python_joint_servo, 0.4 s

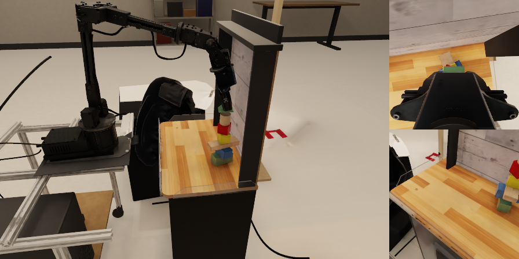R joints -16 8 7 2 61 -7, 349 -95 195, 27 -7 -96, -19 -98 1, 28. Camera 165 -673 466, 15 85 -50, 99 -17 0
arm.servo_j([-0.287, 0.135, 0.129, 0.035, 1.057, -0.115])
arm.gripper.move(0.028)

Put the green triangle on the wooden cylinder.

arm.servo_j([-0.278, 0.135, 0.137, 0.039, 1.056, -0.118])
arm.gripper.move(0.018)
